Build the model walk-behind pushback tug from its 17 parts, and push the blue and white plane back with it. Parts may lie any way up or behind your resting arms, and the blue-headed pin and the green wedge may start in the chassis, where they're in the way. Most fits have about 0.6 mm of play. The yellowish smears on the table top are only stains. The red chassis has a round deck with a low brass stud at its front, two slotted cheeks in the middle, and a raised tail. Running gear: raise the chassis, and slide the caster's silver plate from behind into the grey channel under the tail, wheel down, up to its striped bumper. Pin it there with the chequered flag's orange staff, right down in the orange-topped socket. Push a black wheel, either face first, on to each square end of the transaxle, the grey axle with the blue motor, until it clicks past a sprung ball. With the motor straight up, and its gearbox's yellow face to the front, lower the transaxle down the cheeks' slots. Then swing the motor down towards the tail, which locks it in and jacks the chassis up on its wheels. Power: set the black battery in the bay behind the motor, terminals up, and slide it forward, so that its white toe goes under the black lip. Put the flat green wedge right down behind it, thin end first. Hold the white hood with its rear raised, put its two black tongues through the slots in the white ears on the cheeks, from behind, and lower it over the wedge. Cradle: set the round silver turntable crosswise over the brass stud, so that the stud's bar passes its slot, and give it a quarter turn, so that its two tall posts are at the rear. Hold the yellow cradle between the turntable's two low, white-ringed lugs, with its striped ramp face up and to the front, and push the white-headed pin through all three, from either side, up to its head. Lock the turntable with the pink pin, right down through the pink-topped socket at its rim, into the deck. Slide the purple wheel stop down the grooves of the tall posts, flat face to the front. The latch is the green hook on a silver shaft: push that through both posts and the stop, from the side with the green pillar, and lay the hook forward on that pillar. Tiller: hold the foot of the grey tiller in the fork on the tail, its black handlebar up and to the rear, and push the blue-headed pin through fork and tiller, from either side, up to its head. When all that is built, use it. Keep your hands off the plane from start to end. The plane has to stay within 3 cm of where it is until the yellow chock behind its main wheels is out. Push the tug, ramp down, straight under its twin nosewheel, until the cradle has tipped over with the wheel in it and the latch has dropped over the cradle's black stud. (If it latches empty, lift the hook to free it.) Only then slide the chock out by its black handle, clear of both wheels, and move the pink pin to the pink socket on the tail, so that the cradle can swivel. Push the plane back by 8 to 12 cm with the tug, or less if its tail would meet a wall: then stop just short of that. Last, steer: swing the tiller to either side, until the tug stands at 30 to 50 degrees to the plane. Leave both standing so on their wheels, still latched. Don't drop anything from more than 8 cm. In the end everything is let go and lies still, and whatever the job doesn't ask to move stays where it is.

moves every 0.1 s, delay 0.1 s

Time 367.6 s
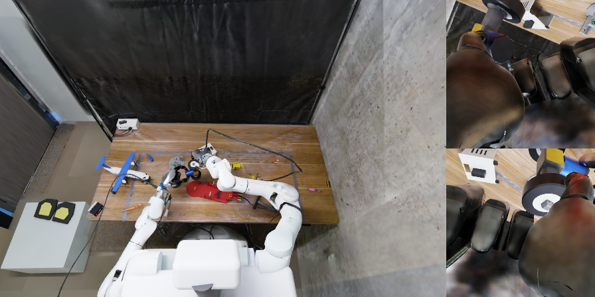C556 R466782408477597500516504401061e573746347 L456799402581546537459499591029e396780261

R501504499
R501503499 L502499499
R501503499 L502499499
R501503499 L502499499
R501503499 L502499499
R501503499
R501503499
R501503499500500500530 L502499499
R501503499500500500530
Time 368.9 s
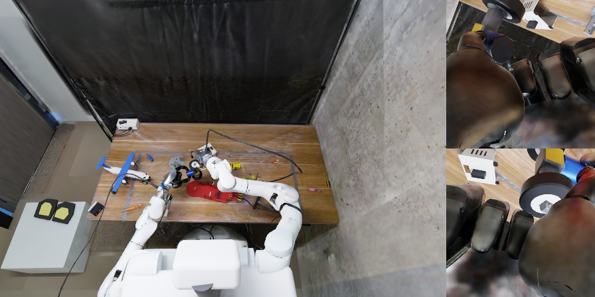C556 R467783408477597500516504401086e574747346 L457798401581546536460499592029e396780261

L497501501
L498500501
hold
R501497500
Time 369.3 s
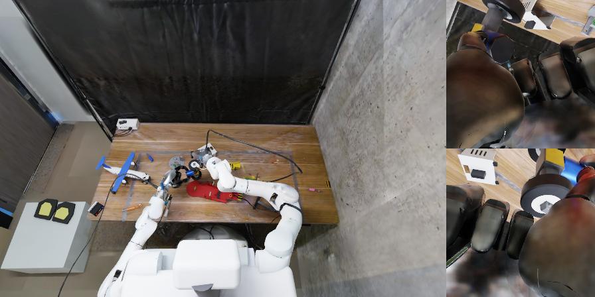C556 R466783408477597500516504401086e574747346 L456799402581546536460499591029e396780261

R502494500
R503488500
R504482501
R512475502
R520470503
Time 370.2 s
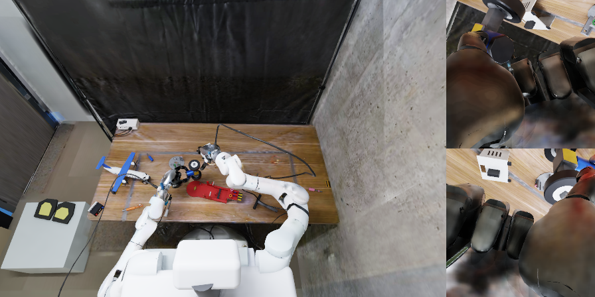C556 R479773408476597500514504401086e584742343 L456799402581546536460499591029e396780261

R540504503498503501500
R542504504499504501500e525507475
R541504503499504501500e523507474
R541506501498504501500
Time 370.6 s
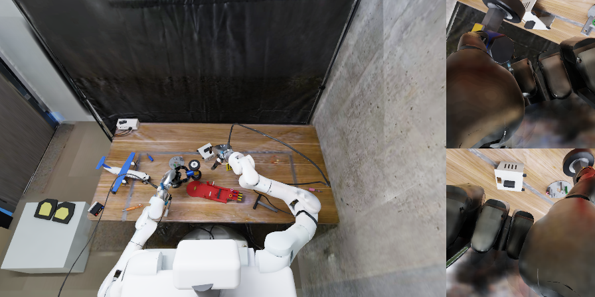C556 R493774410475597500511502401086e594744335 L456799402581546536459499591029e396780261

R540506502498504501500
R541505503498504501500
R542505503498504501500
R542504503498504500500
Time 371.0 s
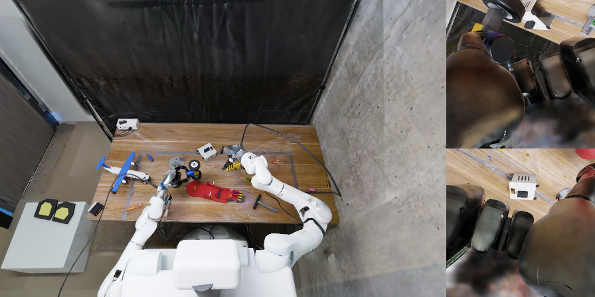C556 R508775410473596498507500400086e603743325 L456799402581546536459499591029e396780261

R543505503498504500500
R543505504499504501500
R544505504499505501500e515495473
R544506503498505500500e512496475
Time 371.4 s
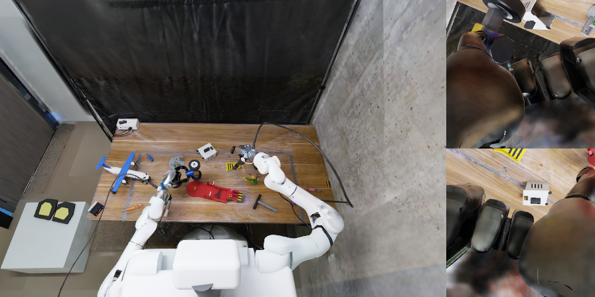C556 R523776412471596498504499400086e611739316 L456799402581546536459499591029e396780261

R542507501498504501500
R542507502498504501500
R544506503498505500500
R543506503498504500500e506498481
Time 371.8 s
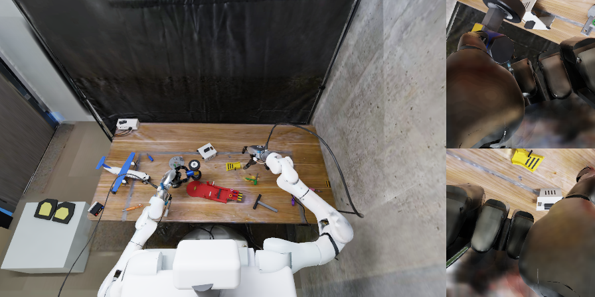C556 R537777413470595497499497400086e615736307 L456799402581546536459499591029e396780261

R543505502498504500500e503504482
R542508501497504501500
R541509500497504501500
R542506502498505501500e501507486
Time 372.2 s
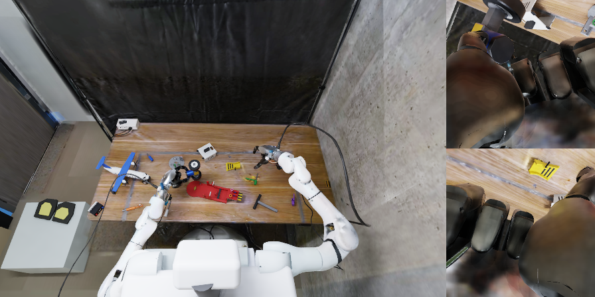C556 R552779414469595496496495400086e617735301 L456799402581546536459499591029e396780261

R542505502498504501500e499516489
R539507501498504502500
R537507502498504502500
R526504501499503501500e496517497
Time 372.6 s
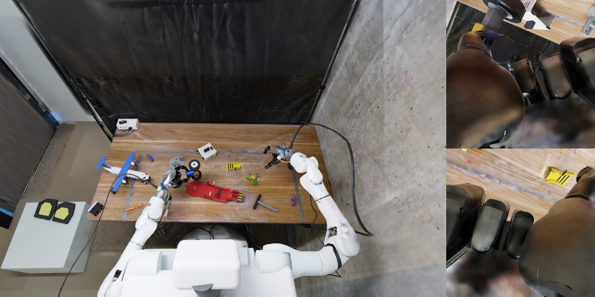C556 R567780415468595496492493401086e617738297 L456799402581546536459499591029e396780261

R521503501e495522499
R516501501500502502500
R519500502499503502500
R516500501
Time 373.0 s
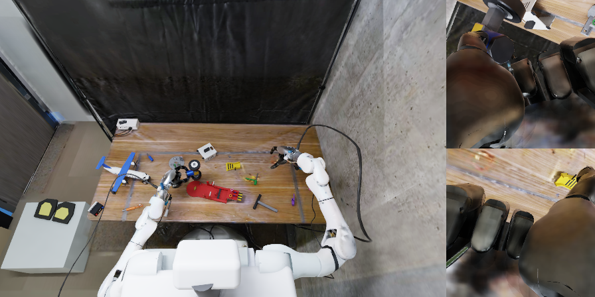C556 R575781416467594496489492401086e616743296 L456799402581546536459499591029e396780261

R513501501e496511502
R511500501e495513502
R508499502
R508497502500502501500
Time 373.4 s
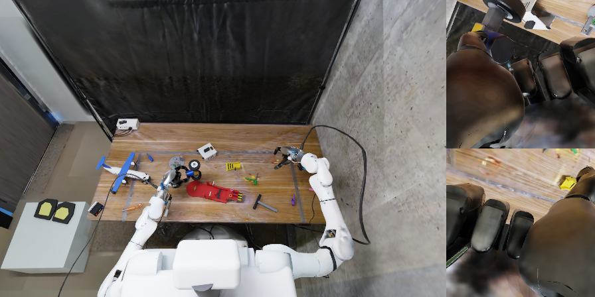C556 R580782416467594495489491401086e615745296 L456799402581546536459499591029e396780261

R509498502
R509499501
R506499501
R504499501e498505501
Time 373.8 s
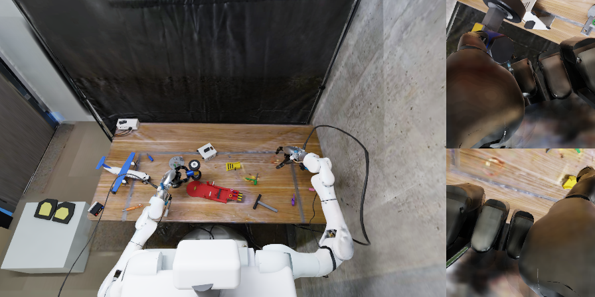C556 R583782416466594496487491401086e615746296 L456799402581546536459499591029e396780261

R502499500e498505501
R501498501
R501498501
hold
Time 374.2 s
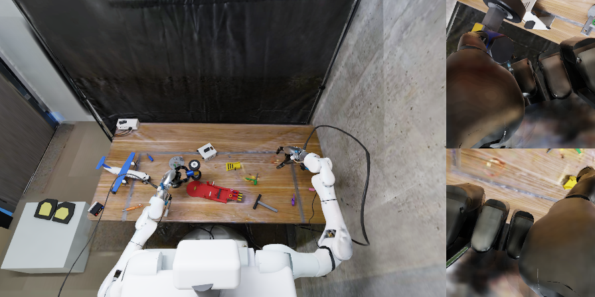C556 R583782416466594496487491401086e615747296 L456799402581546536459499591029e395780261

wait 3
L503501499504505505490
L506501498508511509490
L507502498509513511490
L507503498509513511490
L508503498510513511490
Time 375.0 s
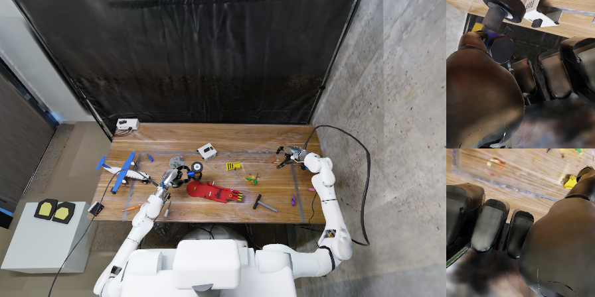C556 R583782416466594496487491401086e615747296 L458799401580552531473485595029e391778265

L508503499510513511490
L507503499510513511490
L506502500510513512490
L506501500509513511490
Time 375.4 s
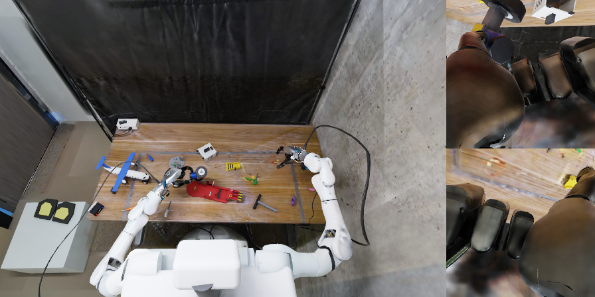C556 R583782416466594496487491401086e615747296 L462800400575561524494470595029e387775273

L507500500509513511490
L507500500510513511490
L507500500510513511490
L506500501510512511490
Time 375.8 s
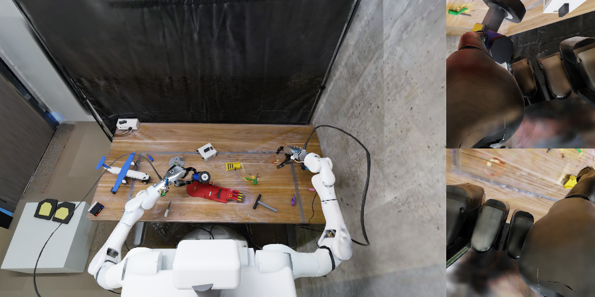C556 R583782416466594496487491401086e615747296 L465801399569570519518459589029e384772282

L506499501510512511490
L506499501510513510490
L507499501510513510490
L507499501510512510490
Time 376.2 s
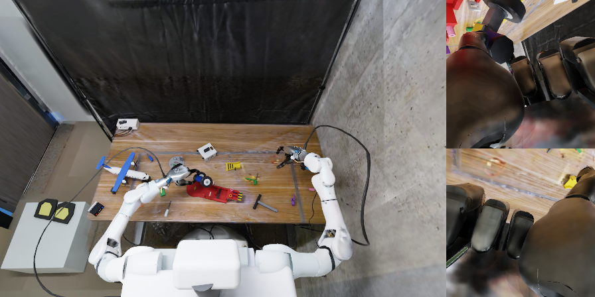C556 R583782416466594496487491401086e615747296 L467803398560578517540452578029e383769291

L507498501510512510490
L507498501510512511490
L507497501510512511490
L507496501510513510490
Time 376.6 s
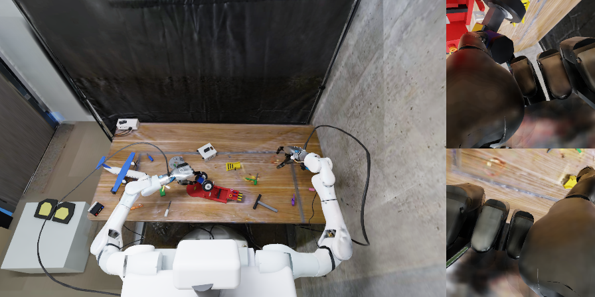C556 R583782416466594496487491401086e615747296 L470804397550585518561451562029e384766300

L507497501510513510490
L508497502510512510490
L510497501510513510490
L510497500510513510490
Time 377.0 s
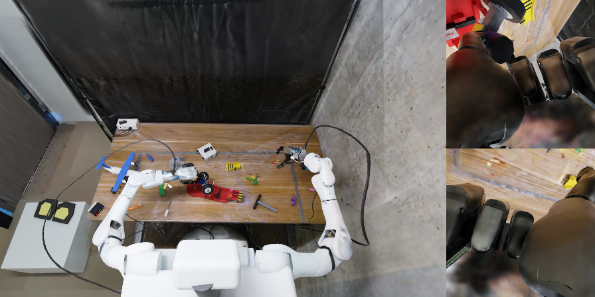C556 R583782416466594496487491401086e615747296 L472805396539589522578455543029e385762308

L510496500510513509490
L510496500510513510490
L511496499510513510490
L511496499510513510490e501482519
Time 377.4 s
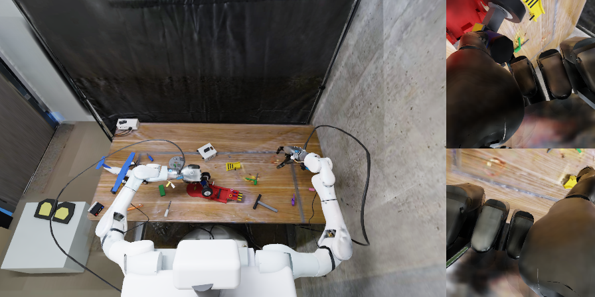C556 R583782416466594496487491401086e615747296 L475806396530592527591464522029e387759316

L511497499510513510490e500480519
L508499500510513511490
L508499499510513511490
L511498498510513510490
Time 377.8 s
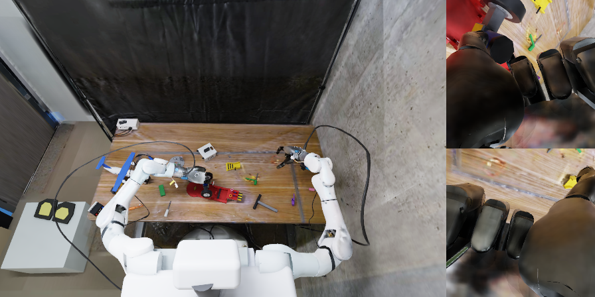C556 R583782416466594496487491401086e615747296 L478806395521591535597477502029e388753323

L512497498510513510490
L511501498510513510490e503480517
L511505498510513510490e503479516
L504509500507508507490
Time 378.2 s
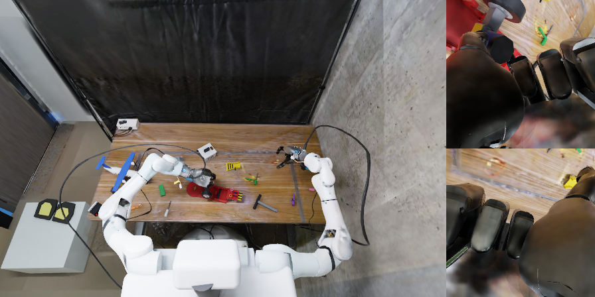C556 R583782416466594496487491401086e615747296 L482807394515589543598493482029e390748329

L501510500503503503490
L502508500
L501508501
L501509501e498496501
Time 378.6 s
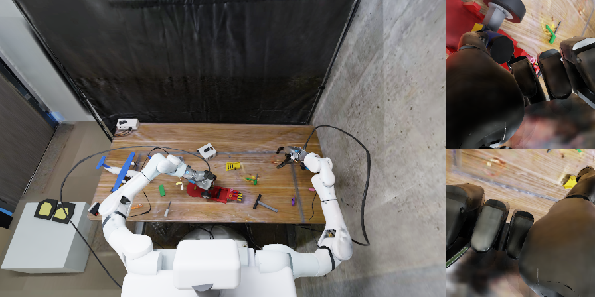C556 R583782416466594496487491401086e615747296 L483810394513588547597498477029e391746331

L500509501e498495501
L498509502
L498505503
L499502502
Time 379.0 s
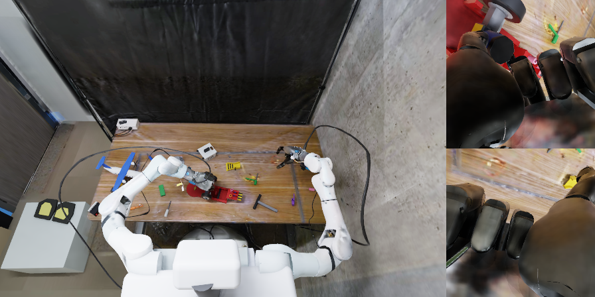C556 R583782416466594496487491401086e615747296 L483813394513588546597498476029e390745331

hold
hold
L499501502
L499501502
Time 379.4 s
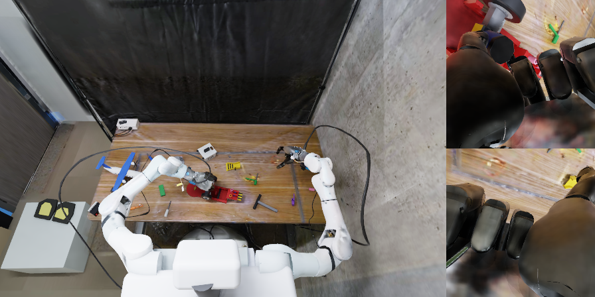C556 R583782416466594496487491401086e615747296 L483813394513588546597498476029e390745331

hold
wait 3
L500502500498501501490
L500504500496501502490
L501504501497501501490
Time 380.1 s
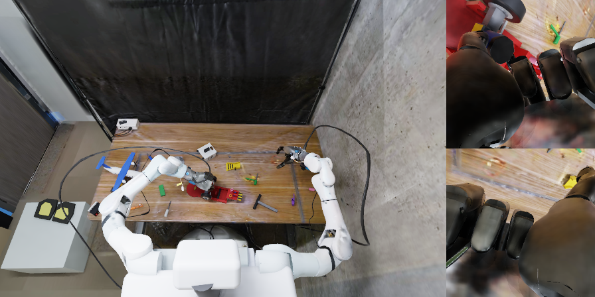C556 R583782416466594496487491401086e615747296 L482815394512589545597498476029e391745332

L502503501
L501503500
L502503500
L502503499
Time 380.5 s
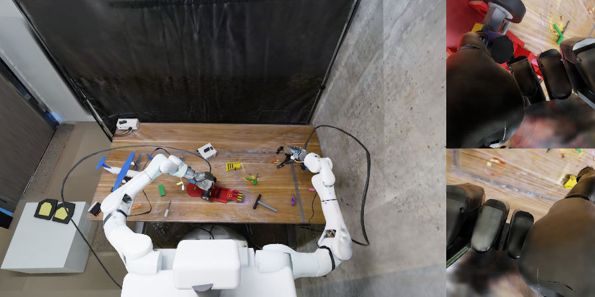C556 R583782416466594496487491401086e615747296 L482816394512589543597499476029e392745333

L502503499e499495502
L501503499e499495502
L499503501
L499504501
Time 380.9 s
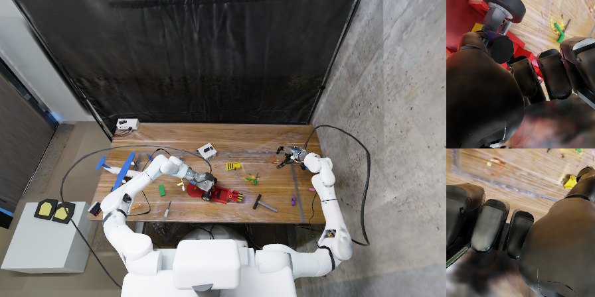C556 R583782416466594496487491401086e615747296 L483817394513589543597498476029e392744333

L500504501
L500506500
L500508499
L501507499
